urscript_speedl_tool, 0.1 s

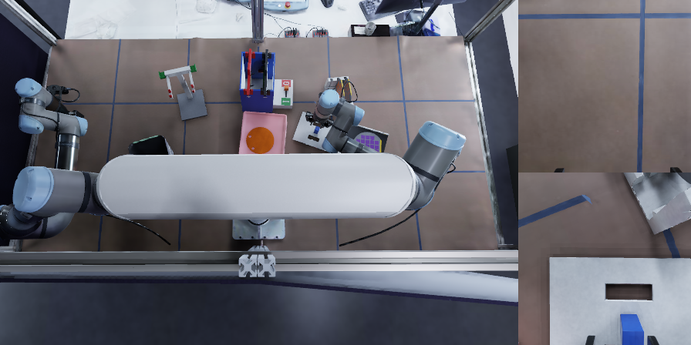R 278 1519 578, -1 100 0, 94 1 -34, 49. L -878 1375 535, -3 100 -7, 100 3 1, 88. Camera 1607, -1 98 21, 100 1 0

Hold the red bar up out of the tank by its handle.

speedl(in_tool([0.204, -0.322, -0.210, 0.17, 0.13, -0.28]), a=5) # right
rq_move(114) # right
speedl(in_tool([0.000, 0.000, 0.000, 0.00, 0.00, 0.00]), a=5) # left
rq_move(0) # left
